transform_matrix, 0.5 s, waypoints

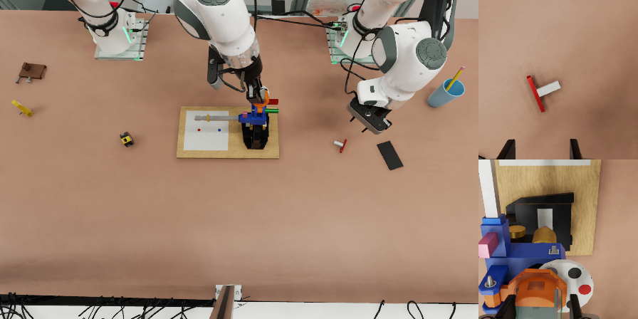R 401 80 268, -3 29 -96, -100 0 3, 50. L 433 436 133, 0 -1 -100, -75 -66 1, 50. Camera 840 27 936, -32 0 -95, -1 100 0
right matrix: -0.008 -1.000 -0.025 0.401 -0.957 0.000 0.292 0.080 -0.291 0.026 -0.956 0.268; gripper: 0.050
left matrix: 0.661 -0.750 -0.002 0.433 -0.750 -0.661 -0.015 0.436 0.010 0.011 -1.000 0.133; gripper: 0.050

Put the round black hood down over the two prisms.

right matrix: -0.010 -1.000 -0.022 0.403 -0.956 0.003 0.294 0.078 -0.294 0.024 -0.956 0.272
